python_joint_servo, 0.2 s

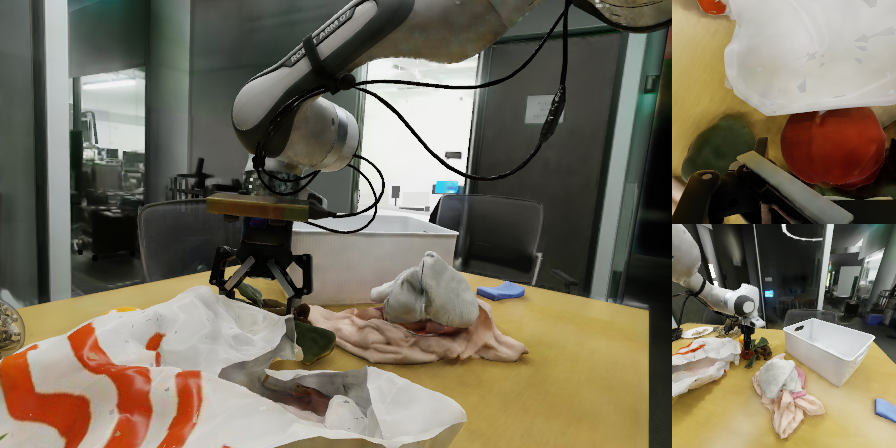R joints -3 21 10 -106 7 121 55, 596 104 54, -13 17 -98, 80 61 0, 83. Camera 98 476 292, 68 -72 -14, -72 -69 7
arm.servo_j([-0.046, 0.365, 0.169, -1.858, 0.118, 2.112, 0.958])
arm.gripper.move(0.083)

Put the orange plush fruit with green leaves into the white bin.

arm.servo_j([-0.043, 0.393, 0.170, -1.859, 0.120, 2.143, 0.956])
